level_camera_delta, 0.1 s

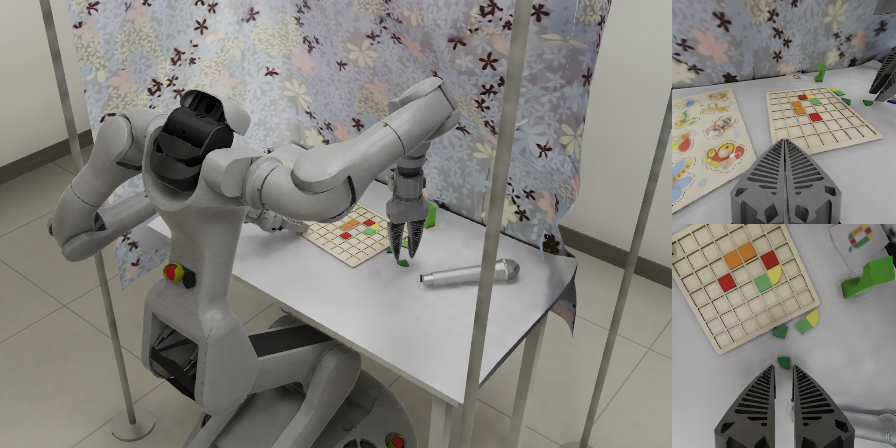R 171 1195 1619, 0 100 0, 96 0 28, 31. L -86 1215 1760, 67 61 42, 53 0 -85, 0. Camera 1234, 0 56 83, 100 0 0

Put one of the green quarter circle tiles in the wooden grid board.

R500503504500500500502 L500500500
